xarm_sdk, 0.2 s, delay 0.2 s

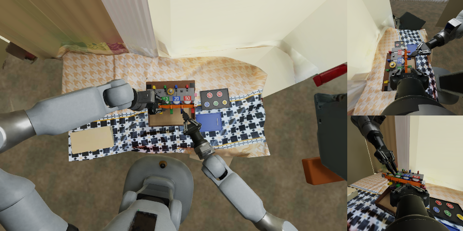R 491 -59 167, 78 57 -27, 59 -81 0, 0. L 490 18 208, 10 -50 -86, -98 -19 -1, 23. Camera 364 -40 1082, 10 2 -99, 18 -98 0
right.set_servo_cartesian([491.1, -59.4, 167.1, -179.1, -74.6, 35.4])
right.set_gripper_position(0)
left.set_servo_cartesian([490.2, 17.5, 208.1, -179.5, -30.5, -79.5])
left.set_gripper_position(195)

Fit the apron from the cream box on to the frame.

right.set_servo_cartesian([479.2, -71.9, 172.3, -182.0, -74.8, 38.3])
right.set_gripper_position(1)
left.set_servo_cartesian([490.3, 17.4, 208.1, -179.5, -30.5, -79.5])
left.set_gripper_position(186)
